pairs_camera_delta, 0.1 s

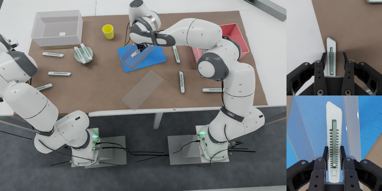R -20 -310 1148, 5 39 92, 65 69 -33, 22. L -802 -206 1160, 5 37 93, 99 12 -11, 41. Camera 1026, -2 -37 -93

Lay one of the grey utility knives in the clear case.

R: position x=-6 y=-1 z=+15 rotation rx=+1.4 ry=-1.3 rz=-0.1 grip=-22 | L: position x=-6 y=+2 z=+9 rotation rx=+0.3 ry=-1.6 rz=+1.2 grip=+1
